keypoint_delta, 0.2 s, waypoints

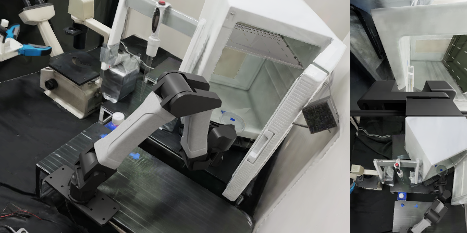R 368 598 768, 26 7 96, 5 -100 5, 18. Camera 685, 17 60 78, 96 -27 0

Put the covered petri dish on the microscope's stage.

R459444460519500495518510495
